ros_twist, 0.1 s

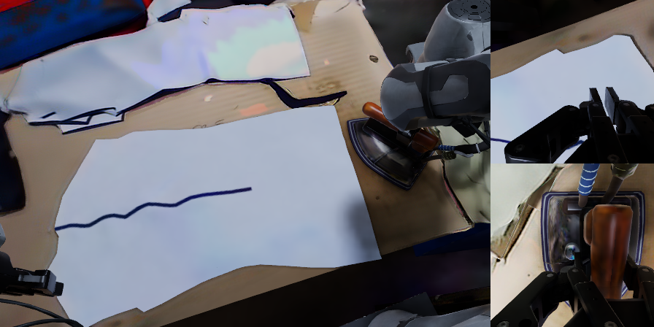R 386 -449 94, -10 -8 -99, -53 85 -1, 40. L 305 311 161, -17 -31 -94, 30 89 -35, 11. Camera 135 23 857, 37 -13 -92, -34 -94 0

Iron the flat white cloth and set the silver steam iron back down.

right_twist: {linear: {x: 0.014, y: 0.011, z: 0.121}, angular: {x: 0.04, y: 0.05, z: -0.02}}
right_gripper: {position: 0.081}
left_twist: {linear: {x: 0.000, y: 0.000, z: 0.000}, angular: {x: 0.00, y: 0.00, z: 0.00}}
left_gripper: {position: 0.053}
